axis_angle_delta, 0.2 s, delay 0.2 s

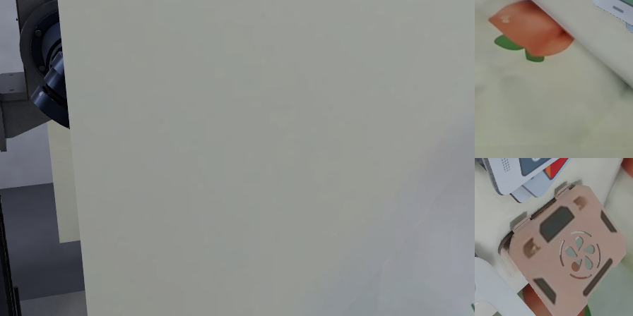R 459 198 83, 49 68 -54, -12 67 73, 92. L 383 333 176, 48 61 -63, -71 -16 -69, 92. Camera -90 -1455 742, 28 88 -37, 95 -30 0

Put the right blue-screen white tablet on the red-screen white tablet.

right position: 0.1 -0.9 0.8; rotation: -0.03 0.18 0.98 0.2; gripper: 9.1
left position: 0.0 0.0 0.0; rotation: 0.69 0.47 -0.55 0.1; gripper: 9.2
